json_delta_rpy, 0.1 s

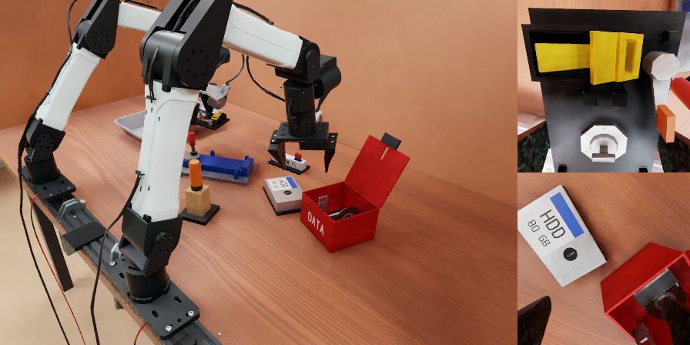R 397 -242 125, 19 -1 -98, 51 -86 11, 91. L 445 202 101, 5 2 -100, -96 -28 -6, 78. Camera -183 -695 521, 60 62 -50, 72 -70 0

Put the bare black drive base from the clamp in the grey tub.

{"right": {"position": {"x": 0.4, "y": 2.7, "z": -2.1}, "rotation": {"roll": -0.3, "pitch": 0.3, "yaw": 1.2}}, "left": {"position": {"x": 2.8, "y": 8.1, "z": 0.0}, "rotation": {"roll": 0.2, "pitch": -0.2, "yaw": -0.3}, "grip": 0.40}}
